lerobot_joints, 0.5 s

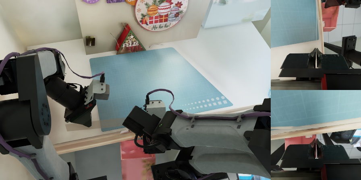R joints 46 60 11 -27 18 52, 110 -93 -40, 38 -5 -92, -14 -99 0, 3. L joints -2 100 55 -66 36 95, 203 92 32, -30 -58 -76, -95 11 29, 2. Camera -120 28 706, 52 -13 -85, -21 -98 2
{"right_j1.pos": 46.3, "right_j2.pos": 60.2, "right_j3.pos": 11.0, "right_j4.pos": -27.1, "right_j5.pos": 18.3, "right_j6.pos": 52.4, "right_grip.pos": 3, "left_j1.pos": -2.2, "left_j2.pos": 99.7, "left_j3.pos": 55.4, "left_j4.pos": -65.7, "left_j5.pos": 35.9, "left_j6.pos": 95.4, "left_grip.pos": 2}

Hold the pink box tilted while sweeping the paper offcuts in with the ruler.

{"right_j1.pos": 46.3, "right_j2.pos": 60.2, "right_j3.pos": 11.0, "right_j4.pos": -27.1, "right_j5.pos": 18.3, "right_j6.pos": 52.4, "right_grip.pos": 0, "left_j1.pos": 3.3, "left_j2.pos": 88.2, "left_j3.pos": 44.9, "left_j4.pos": -61.6, "left_j5.pos": 38.3, "left_j6.pos": 92.0, "left_grip.pos": 0}
